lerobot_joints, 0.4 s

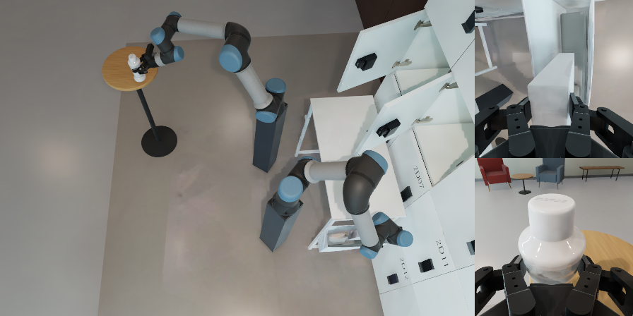R joints 103 -61 69 19 78 174, 776 -441 303, 89 -15 -43, -16 -99 -1, 59. L joints -349 -55 113 -128 -80 -41, -462 486 -71, 15 -36 -92, 7 93 -35, 39. Camera 301 950 1838, -3 -45 -89, -100 7 0
{"right_j1.pos": 103.5, "right_j2.pos": -61.4, "right_j3.pos": 69.1, "right_j4.pos": 18.6, "right_j5.pos": 77.7, "right_j6.pos": 174.1, "right_grip.pos": 70, "left_j1.pos": -349.4, "left_j2.pos": -54.7, "left_j3.pos": 112.9, "left_j4.pos": -127.7, "left_j5.pos": -80.3, "left_j6.pos": -40.8, "left_grip.pos": 46}

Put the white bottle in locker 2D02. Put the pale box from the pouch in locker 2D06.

{"right_j1.pos": 102.7, "right_j2.pos": -65.5, "right_j3.pos": 70.4, "right_j4.pos": 21.0, "right_j5.pos": 77.1, "right_j6.pos": 173.9, "right_grip.pos": 23, "left_j1.pos": -349.9, "left_j2.pos": -58.3, "left_j3.pos": 111.7, "left_j4.pos": -122.9, "left_j5.pos": -80.5, "left_j6.pos": -41.3, "left_grip.pos": 0}
